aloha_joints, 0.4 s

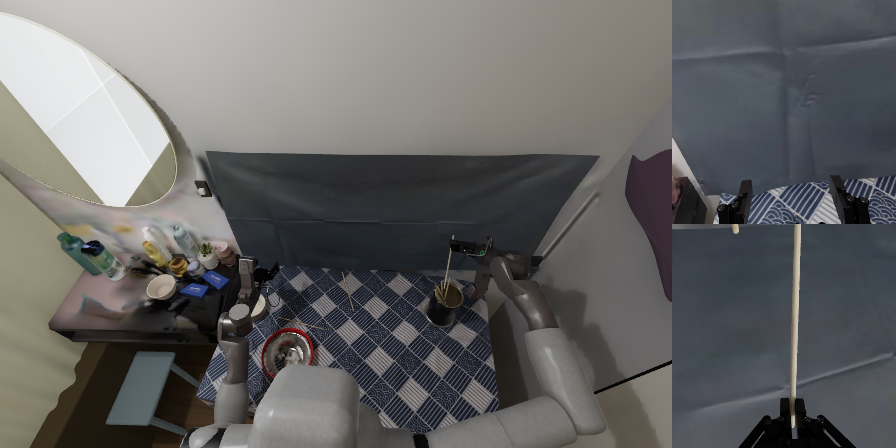R joints 124 72 -117 -77 -75 -46 -8, 597 -417 351, 77 28 -57, -17 95 25, 4. L joints -11 10 0 -117 -10 52 -3, 576 245 244, 96 -11 -26, -11 -99 -1, 70. Camera -54 -62 1183, 66 4 -75, 3 -100 -3
[-0.185, 0.182, -0.001, -2.034, -0.167, 0.909, -0.050, 1.00, 2.168, 1.254, -2.044, -1.348, -1.315, -0.798, -0.146, 0.06]

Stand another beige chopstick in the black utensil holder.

[-0.185, 0.182, -0.001, -2.034, -0.167, 0.909, -0.050, 1.00, 2.077, 1.515, -2.121, -1.474, -1.606, -0.368, -0.477, 0.00]
